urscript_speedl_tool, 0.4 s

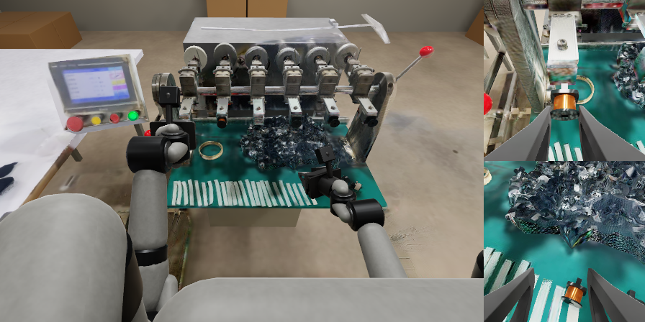R 203 554 491, -33 44 83, 93 1 37, 45. L -158 394 506, 0 46 89, 100 0 0, 24. Base. Camera 629, 0 71 70, 100 0 0

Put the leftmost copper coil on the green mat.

speedl(in_tool([0.044, -0.057, -0.029, 0.57, 0.32, -0.24]), a=5) # right
rq_move(125) # right
speedl(in_tool([-0.048, 0.059, -0.018, -0.40, 0.15, 0.18]), a=5) # left
rq_move(202) # left
set_base([0.000, 0.000, 0.000])
